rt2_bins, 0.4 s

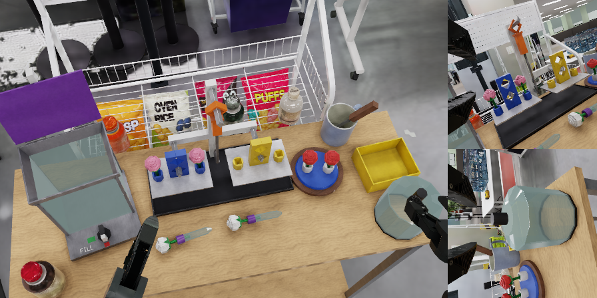R 424 -388 250, 82 -13 -56, 18 98 4, 52. L 446 168 287, 90 -35 -26, -10 41 -91, 48. Camera 152 77 1088, 47 -8 -88, -17 -99 0

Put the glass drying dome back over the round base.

0 119 126 121 124 130 131 114 128 128 128 128 128 128 126
